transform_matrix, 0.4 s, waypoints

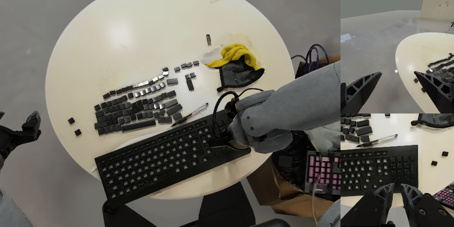R 260 -192 66, 15 0 -99, -2 -100 0, 17. L 464 308 147, 79 -21 -57, -28 -96 -3, 79. Camera 105 24 798, 36 -11 -93, -30 -96 0
right matrix: 0.988 -0.018 0.152 0.260 -0.018 -1.000 -0.001 -0.192 0.152 -0.002 -0.988 0.066; gripper: 0.017
left matrix: 0.545 -0.276 0.792 0.464 -0.179 -0.961 -0.211 0.308 0.819 -0.027 -0.573 0.147; gripper: 0.079

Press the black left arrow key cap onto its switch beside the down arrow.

right matrix: 0.965 -0.228 0.131 0.303 -0.226 -0.974 -0.029 -0.299 0.134 -0.001 -0.991 0.063; gripper: 0.016
